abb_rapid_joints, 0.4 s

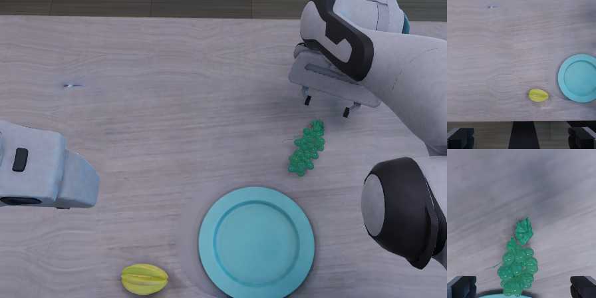R joints 0 73 1 -53 9 96 62, 659 -206 96, -49 16 -85, -34 -94 1, 78. L joints 0 -39 0 -158 1 121 46, 334 254 441, 3 1 -100, -1 -100 -1, 78. Camera 196 15 925, 39 1 -92, 2 -100 0
T_ROB_R: MoveAbsJ [0.3,72.8,0.9,-52.8,9.2,95.8,62.3], vmax, fine, tool0;
T_ROB_R: g_MoveTo 78.0;
T_ROB_L: MoveAbsJ [0.1,-39.2,0.4,-158.0,0.7,120.5,45.6], vmax, fine, tool0;
T_ROB_L: g_MoveTo 78.0;

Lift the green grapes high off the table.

T_ROB_R: MoveAbsJ [-0.2,76.0,1.6,-48.8,10.4,93.9,63.9], vmax, fine, tool0;
